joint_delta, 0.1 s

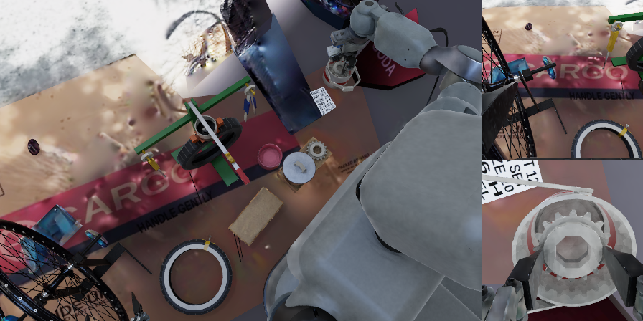R joints -57 34 14 62 -20 -16 -66, 330 -593 93, 0 0 -100, 82 -57 0, 54. L joints 135 -52 -110 -122 -51 33 51, 300 451 519, 75 -31 -58, -38 -92 -1, 101. Camera 152 191 1365, 17 -19 -97, -75 -66 0

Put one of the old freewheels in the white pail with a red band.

R525526477449490521523476
